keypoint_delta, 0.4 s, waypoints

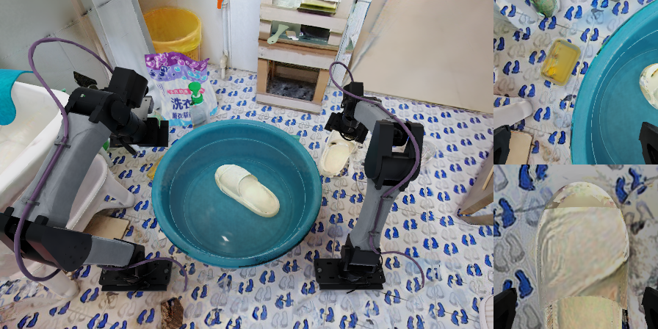R 375 753 672, 20 91 37, 87 0 -49, 89. L -261 557 469, -2 90 44, 100 1 3, 90. Camera 855, 1 82 57, 100 -1 0

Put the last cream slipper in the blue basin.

R512548516497500502505499498 L500500500
